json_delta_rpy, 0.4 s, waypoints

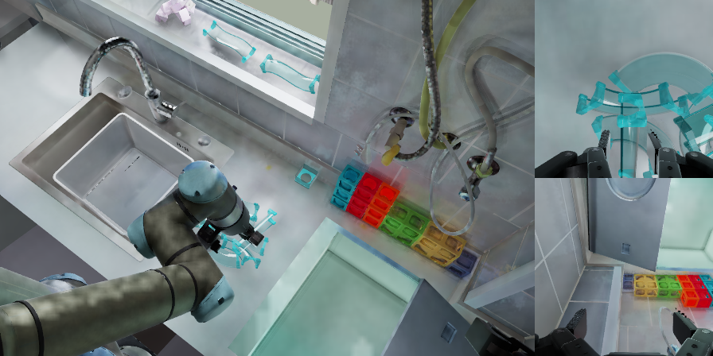R 377 -285 628, 48 -3 -87, 1 100 -3, 88. L 409 175 263, 16 -16 -97, 11 98 -14, 41. Camera 166 -47 1156, 39 27 -88, 56 -83 0

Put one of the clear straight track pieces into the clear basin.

{"left": {"position": {"x": 0.2, "y": -0.1, "z": -5.5}, "rotation": {"roll": 0.0, "pitch": 0.0, "yaw": 0.1}}}
